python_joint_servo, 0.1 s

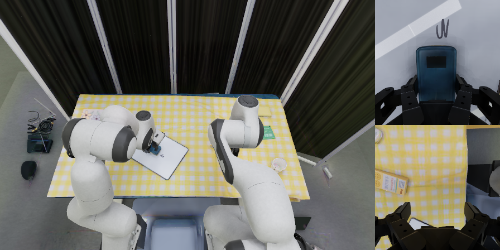R joints 0 -40 1 -154 0 111 46, 323 -251 303, -3 -1 -100, -100 1 3, 85. L joints -14 16 2 -147 -1 163 61, 438 160 27, 0 0 -100, -90 44 0, 52. Camera -152 -47 1243, 53 0 -85, 4 -100 2
right.servo_j([-0.004, -0.707, 0.014, -2.683, -0.003, 1.945, 0.802])
right.gripper.move(0.085)
left.servo_j([-0.236, 0.285, 0.028, -2.561, -0.026, 2.845, 1.059])
left.gripper.move(0.052)

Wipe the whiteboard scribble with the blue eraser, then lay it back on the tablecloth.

left.servo_j([-0.213, 0.298, 0.028, -2.544, -0.031, 2.839, 1.087])
left.gripper.move(0.012)
